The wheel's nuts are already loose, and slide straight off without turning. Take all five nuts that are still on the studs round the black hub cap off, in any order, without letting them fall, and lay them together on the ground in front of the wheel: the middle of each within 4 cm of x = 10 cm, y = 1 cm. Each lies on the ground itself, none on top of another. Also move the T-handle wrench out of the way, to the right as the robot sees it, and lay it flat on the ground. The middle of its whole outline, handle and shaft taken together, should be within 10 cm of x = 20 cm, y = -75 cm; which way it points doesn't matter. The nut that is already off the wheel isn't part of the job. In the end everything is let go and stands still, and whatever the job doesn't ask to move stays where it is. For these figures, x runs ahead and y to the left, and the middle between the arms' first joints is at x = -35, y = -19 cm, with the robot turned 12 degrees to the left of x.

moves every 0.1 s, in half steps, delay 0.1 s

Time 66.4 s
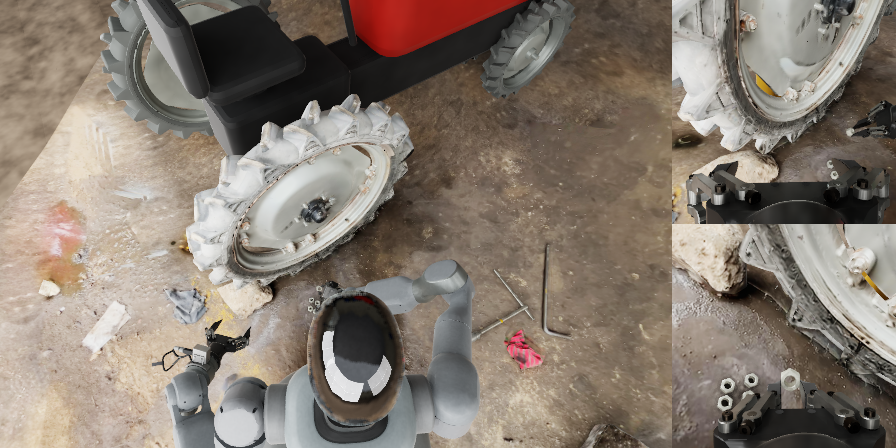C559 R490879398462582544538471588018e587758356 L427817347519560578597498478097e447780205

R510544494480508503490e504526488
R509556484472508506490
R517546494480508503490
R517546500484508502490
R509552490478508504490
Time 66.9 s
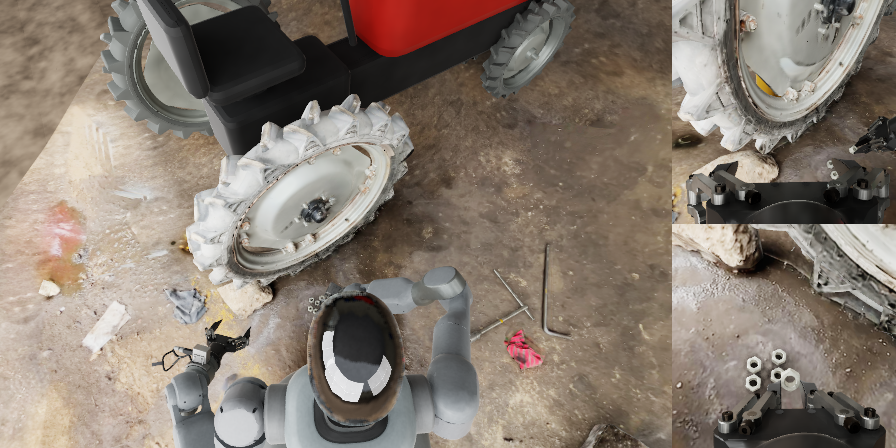C559 R492890394461587531543487589018e587763353 L427817347519560578597498478097e447780205

R509550490482508503490
R507542502490506502490
R501536504
R503534503497502499490
R503530501
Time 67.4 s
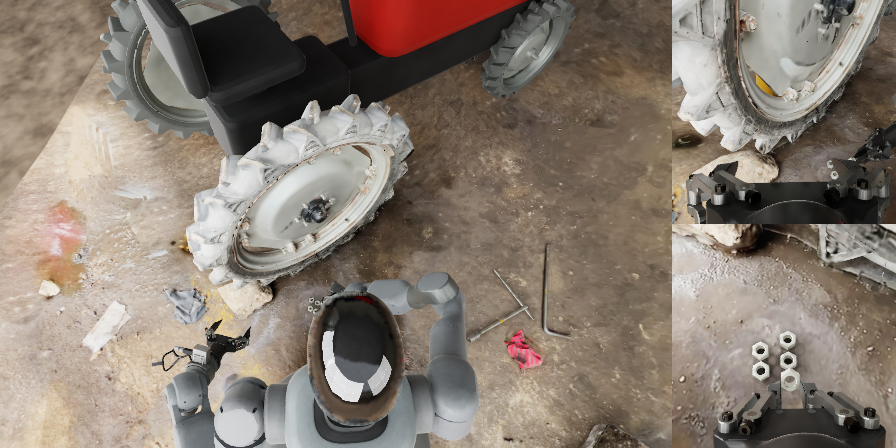C559 R493901392460589522547499588018e583769351 L427817347519560578597498478097e447780205

R503518503e499520487
R503514501e504520488
R503514501
R507514506
R501514504
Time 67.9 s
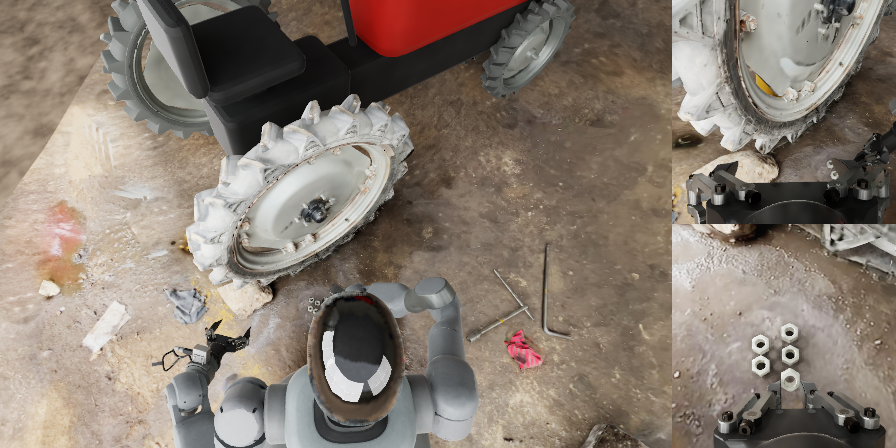C559 R493905392461589522547499588018e582773349 L427817347519560578597498478097e447780205

R501514502
R501516502
R503512501
R503506501e503512492
Re506510493
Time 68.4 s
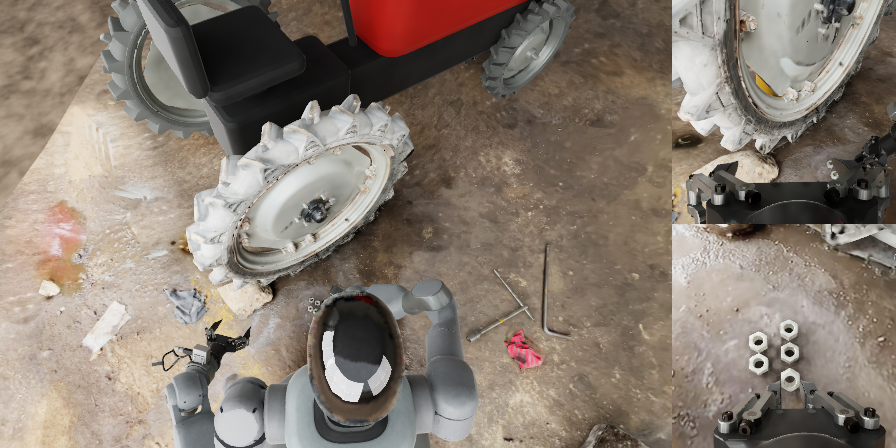C559 R493908392461589522547499588018e580775348 L427817347519560578597498478097e447780205

hold
R506500504
R506500504
R505500502
R503500503
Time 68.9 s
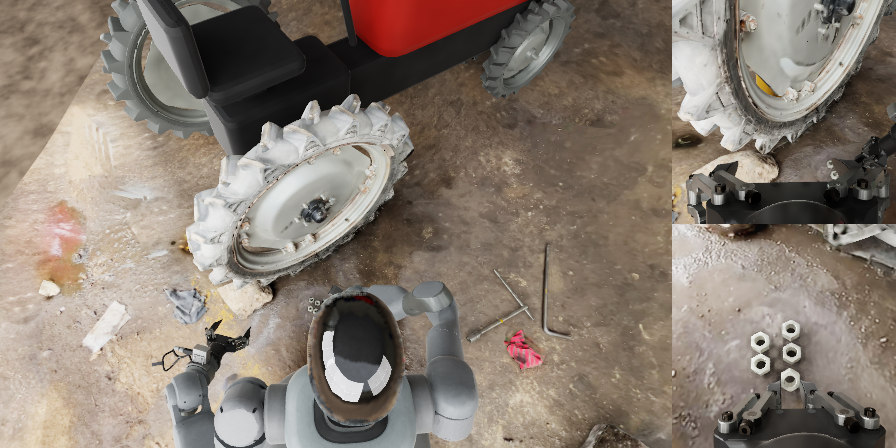C559 R493908392460589522547499588018e581776348 L427817347519560578597498478097e447780205

hold
hold
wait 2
R500500500498500501514
R500500500498500501512
R500500500500500500510
